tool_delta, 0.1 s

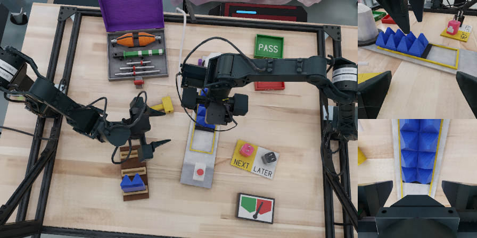R 99 888 264, -9 98 -18, 99 6 -13, 79. L -41 901 218, 90 40 18, 20 0 -98, 79. Camera 964, 0 97 26, 100 0 0

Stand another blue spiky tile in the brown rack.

R504497517494498506501 L500500500500500500501
